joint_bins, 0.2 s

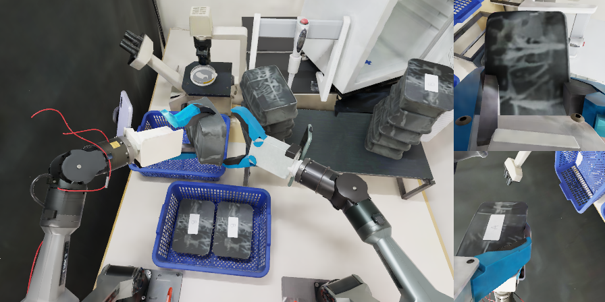R joints 22 64 -53 87 34 159, 297 32 380, 53 84 -14, -41 11 -90, 126. L joints 1 61 -74 -43 58 81, 305 94 382, 69 -61 -40, 42 -11 90, 94. Camera -81 7 915, 53 3 -85, 6 -100 0

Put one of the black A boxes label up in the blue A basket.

128 128 128 128 128 128 255 128 128 127 128 128 127 158
